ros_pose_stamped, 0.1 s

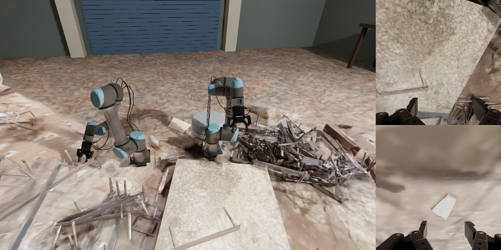R -9 -762 77, 58 -28 -76, 44 90 1, 63. L 377 360 486, 48 0 -88, 2 100 1, 88. Camera 1375 -144 1206, -84 15 -53, 17 98 0
right_pose: {position: {x: -0.0089, y: -0.7619, z: 0.0767}, orientation: {x: 0.215, y: 0.914, z: -0.074, w: 0.336}}
right_gripper: {position: 0.0632}
left_pose: {position: {x: 0.3775, y: 0.3604, z: 0.4856}, orientation: {x: 0.010, y: 0.968, z: 0.003, w: 0.249}}
left_gripper: {position: 0.0875}

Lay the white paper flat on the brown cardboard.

right_pose: {position: {x: 0.0001, y: -0.7650, z: 0.0664}, orientation: {x: 0.217, y: 0.908, z: -0.078, w: 0.349}}
right_gripper: {position: 0.0631}
left_gripper: {position: 0.0876}
